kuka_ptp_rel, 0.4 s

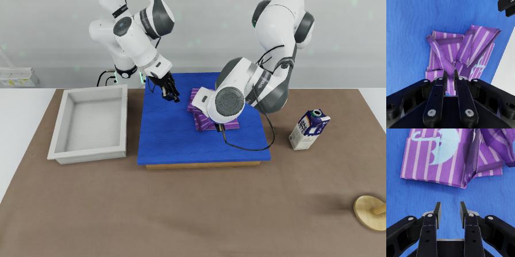R joints 1 -20 26 -139 40 126 -87, 387 -105 176, -1 43 -90, 100 2 0, 32. L joints -30 38 -5 -59 -14 69 43, 487 45 180, -55 0 -84, -81 -24 53, 14. Camera 1051 -45 882, -58 1 -81, 0 100 1

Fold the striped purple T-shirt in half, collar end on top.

R: PTP_REL {A1 -0.23, A2 -0.90, A3 -0.71, A4 0.09, A5 -0.84, A6 -1.12, A7 -0.35}
R: GRIP(32.3)
L: PTP_REL {A1 0.29, A2 0.92, A3 -0.06, A4 -0.58, A5 -0.17, A6 0.94, A7 0.26}
L: GRIP(0.0)
